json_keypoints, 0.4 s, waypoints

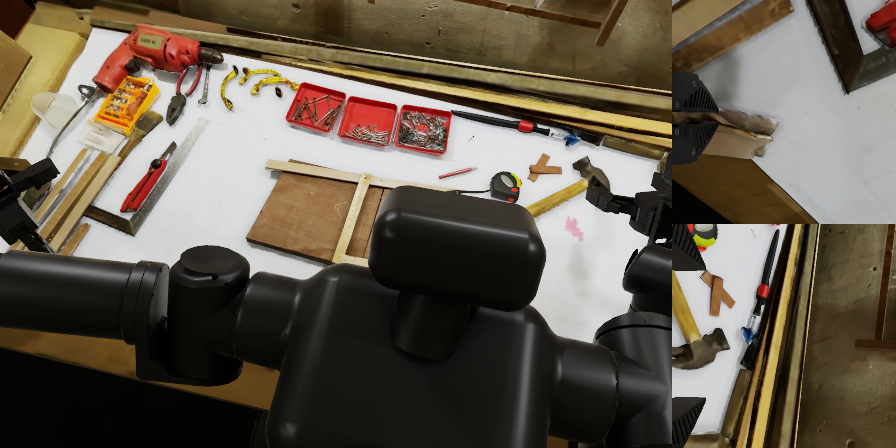R 481 -337 142, 78 21 -58, 27 -96 1, 108. L 111 634 39, -30 -40 -87, -53 -69 50, 9. Camera -163 52 1050, 43 10 -90, 21 -98 0
{"right": {"points": [387.1, -362.9, 211.9, 463.9, -275.7, 141.3, 498.6, -398.7, 142.8]}, "left": {"points": [146.9, 681.7, 143.4, 103.5, 624.3, 46.3, 118.7, 644.0, 32.0]}}

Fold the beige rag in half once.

{"left": {"points": [147.4, 683.6, 147.0, 95.5, 615.5, 57.7, 127.3, 656.7, 28.0]}}
